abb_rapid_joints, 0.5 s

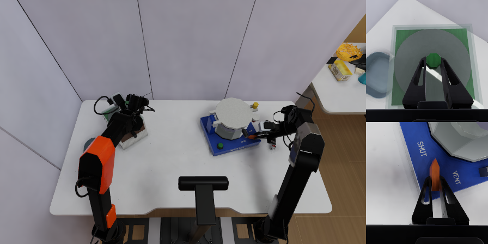R joints -16 124 -103 66 41 -108, 386 -320 66, 14 62 -77, 99 -3 16, 13. L joints -20 107 -96 37 41 -40, 438 297 182, 63 46 -62, 59 -81 -1, 20. Camera -81 49 943, 53 -2 -85, -1 -100 2
T_ROB_R: MoveAbsJ [-15.8,124.2,-102.9,66.5,40.7,-107.6], vmax, fine, tool0;
T_ROB_R: g_MoveTo 12.5;
T_ROB_L: MoveAbsJ [-19.9,106.6,-96.2,37.1,41.1,-40.0], vmax, fine, tool0;
T_ROB_L: g_MoveTo 20.0;

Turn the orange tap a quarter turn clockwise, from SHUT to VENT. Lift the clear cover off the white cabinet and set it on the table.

T_ROB_R: MoveAbsJ [-16.7,116.3,-85.9,47.7,42.6,-82.4], vmax, fine, tool0;
T_ROB_R: g_MoveTo 0.0;
T_ROB_L: MoveAbsJ [-20.1,110.0,-117.8,55.4,41.5,-40.5], vmax, fine, tool0;
T_ROB_L: g_MoveTo 0.0;
